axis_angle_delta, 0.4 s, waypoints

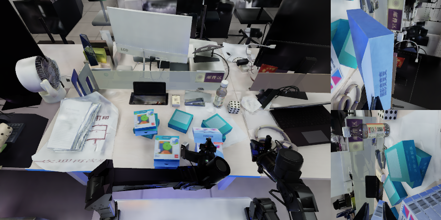R 231 -289 228, 90 8 -42, -42 -3 -91, 14. L 233 -108 240, 91 -29 -30, 31 -1 95, 2. Camera -99 62 858, 63 1 -77, -1 -100 -2

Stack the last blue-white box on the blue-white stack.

right position: 0.0 0.0 -0.1; rotation: -0.37 -0.30 0.88 0.4; gripper: 1.5
left position: -2.8 -3.1 -2.4; rotation: 0.32 0.61 0.73 4.1; gripper: 0.0
